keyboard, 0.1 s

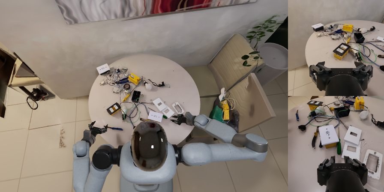R 233 1310 470, -57 74 36, 53 0 85, 31. L -336 1229 407, 20 59 79, 97 0 -24, 102. Camera 1378, 0 89 46, 100 0 0

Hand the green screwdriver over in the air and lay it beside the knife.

R> a7 f6 w4
